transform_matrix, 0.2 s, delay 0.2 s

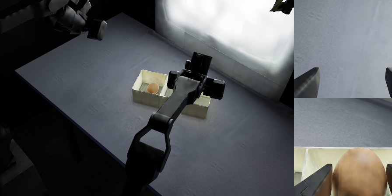R 640 -10 104, 70 36 -61, 46 -89 0, 39. L 443 329 242, 60 17 -78, 35 -93 6, 52. Camera -28 -432 830, 49 49 -72, 71 -70 0
right matrix: 0.542 0.461 0.703 0.640 0.285 -0.888 0.362 -0.010 0.791 0.004 -0.612 0.104; gripper: 0.039
left matrix: 0.720 0.351 0.599 0.443 0.310 -0.935 0.175 0.329 0.621 0.060 -0.781 0.242; gripper: 0.052

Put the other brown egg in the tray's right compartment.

right matrix: 0.561 0.457 0.691 0.642 0.289 -0.890 0.354 -0.011 0.776 0.001 -0.631 0.078; gripper: 0.034
left matrix: 0.720 0.350 0.599 0.443 0.310 -0.935 0.174 0.329 0.621 0.061 -0.782 0.242; gripper: 0.053
